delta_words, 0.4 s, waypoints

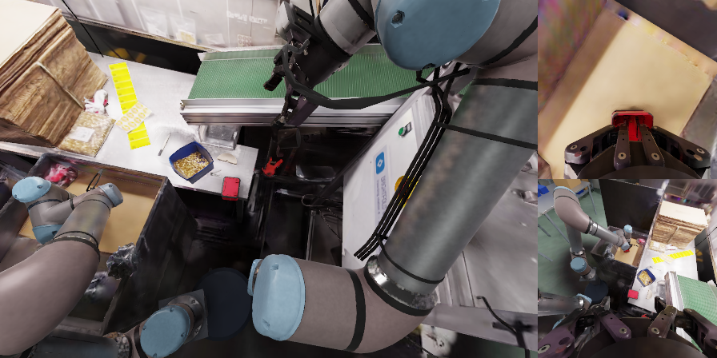R 46 341 320, -44 90 -2, -15 -6 99, 88. L -595 956 229, 0 100 -1, 34 -1 -94, 14. Camera 980, 11 90 42, 99 -12 0

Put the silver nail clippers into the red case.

R right 0 tipaway 0 L right 8 up 50 away 5 tipaway 0
